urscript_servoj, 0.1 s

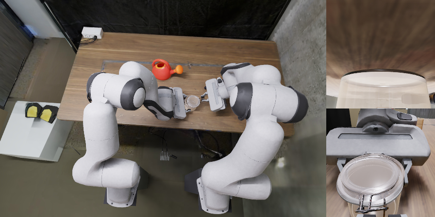R joints -8 29 -1 -126 61 113 -110, 473 -189 74, -12 83 -55, 99 15 1, 10. L joints -1 40 -26 -125 -112 137 34, 448 -99 38, 15 -90 -42, 99 16 0, 78. Camera -35 25 1100, 38 2 -92, 6 -100 0
servoj([-0.1409, 0.5067, -0.0197, -2.2048, 1.0600, 1.9740, -1.9278]) # right
rq_move(223) # right
servoj([-0.0179, 0.6911, -0.4455, -2.1870, -1.9468, 2.3884, 0.5902]) # left
rq_move(1) # left

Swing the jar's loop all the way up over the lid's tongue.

servoj([-0.1306, 0.4640, -0.0272, -2.2459, 1.0343, 1.9870, -1.9037]) # right
rq_move(217) # right
servoj([-0.0166, 0.7126, -0.4349, -2.1864, -1.9491, 2.3823, 0.6160]) # left
rq_move(24) # left
